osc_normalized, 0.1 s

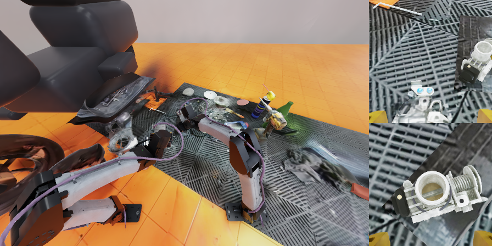R 468 5 107, 51 35 -79, 56 -83 -1, 56. L 352 121 173, 88 3 -48, 2 -100 -1, 59. Camera 1 0 700, 64 -1 -77, -1 -100 1

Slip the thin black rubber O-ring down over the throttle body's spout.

[-0.012, -0.008, 0.011, 0.005, -0.007, 0.000, -0.19, 0.000, 0.000, 0.000, 0.000, 0.000, 0.000, -0.27]
